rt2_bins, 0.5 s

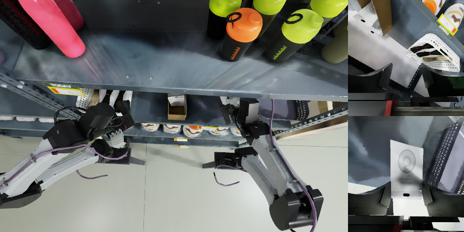R 231 -295 61, 70 2 -72, 33 -90 30, 78. L 173 218 193, 55 -31 -77, -28 80 -53, 87. Camera -59 -11 831, 31 1 -95, 5 -100 0

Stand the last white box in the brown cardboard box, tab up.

0 139 145 135 75 127 171 147 128 128 128 128 128 128 0
